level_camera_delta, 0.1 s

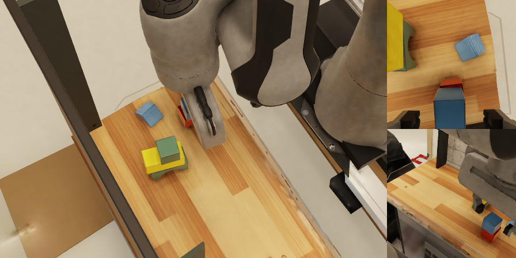R 2 786 399, 9 100 3, -34 0 94, 62. Camera 851, 0 91 41, 100 0 0

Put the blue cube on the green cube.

R497515497500499499499
